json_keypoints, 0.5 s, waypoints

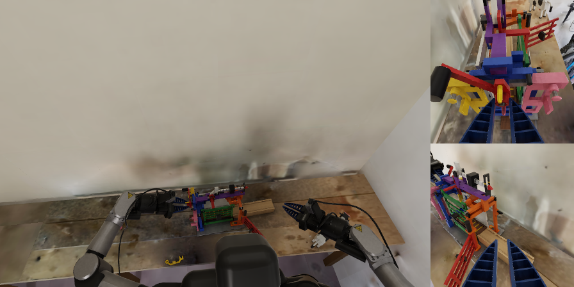R 329 -280 270, 67 67 -32, 70 -71 0, 12. L 414 169 203, 10 -86 -50, -100 -9 -4, 17. Camera -65 41 1203, 65 -4 -76, -9 -100 -3
{"right": {"points": [248.2, -360.0, 308.8, 317.5, -268.6, 270.1, 340.1, -291.5, 270.0]}, "left": {"points": [402.4, 272.2, 263.2, 395.6, 167.6, 202.0, 432.5, 170.8, 203.6]}}

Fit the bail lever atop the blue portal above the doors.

{"right": {"points": [248.2, -359.8, 308.9, 317.7, -268.7, 270.0, 339.9, -291.1, 269.9]}, "left": {"points": [402.1, 270.5, 263.2, 388.1, 165.2, 201.6, 439.9, 169.8, 204.1]}}
